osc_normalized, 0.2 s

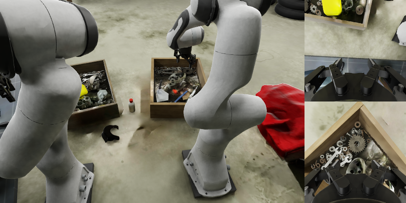R 592 -346 140, 10 -9 -99, -76 -65 -2, 85. L 292 503 273, 0 0 -100, -94 -34 -1, 70. Camera -356 -4 794, 70 -10 -71, -14 -99 0

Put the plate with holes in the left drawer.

[-0.005, -0.004, -0.040, 0.001, -0.001, -0.016, -1.00, 0.000, 0.000, 0.000, 0.000, 0.000, 0.000, -0.64]
